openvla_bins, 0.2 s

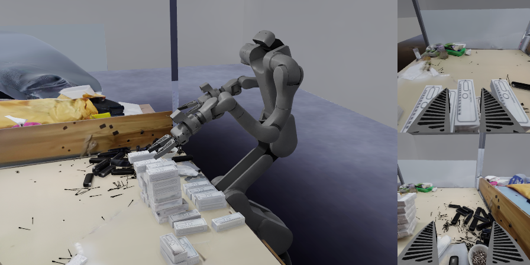R -91 -114 2131, -88 45 -16, -33 -33 89, 119. L -194 89 1653, -79 60 -17, -41 -31 86, 70. Camera 921, 0 -94 -34

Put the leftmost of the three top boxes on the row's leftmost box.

128 128 128 128 128 128 253 119 128 127 128 126 127 151
